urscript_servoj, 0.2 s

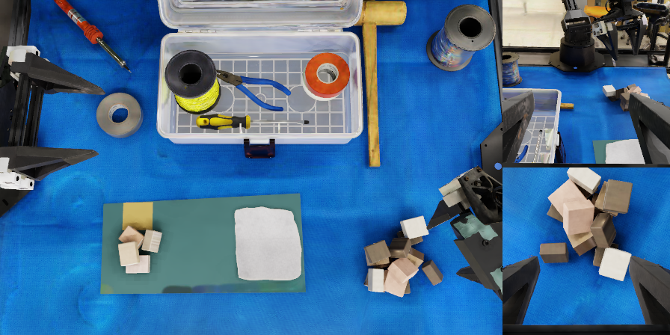R joints 32 -36 54 1 45 -1, -131 -254 140, -24 38 -89, 85 52 0, 63. L joints -2 -57 71 -2 -14 0, -6 187 287, -2 -100 1, -100 2 3, 63. Camera -159 6 785, 20 1 -98, 1 -100 -1
servoj([0.5587, -0.6204, 0.9409, 0.0177, 0.7892, -0.0118]) # right
rq_move(0) # right
servoj([-0.0295, -1.0007, 1.2321, -0.0386, -0.2421, 0.0052]) # left
rq_move(2) # left

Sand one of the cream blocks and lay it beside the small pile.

servoj([0.5208, -0.5166, 0.8667, 0.0124, 0.9099, 0.0450]) # right
rq_move(38) # right
